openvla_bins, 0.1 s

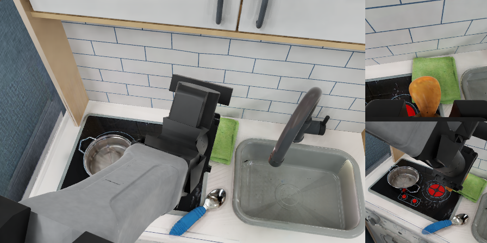R 18 60 639, 18 -15 97, 96 25 -13, 17. Camera 679, 0 -56 -83

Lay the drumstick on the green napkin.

130 130 130 126 129 130 39
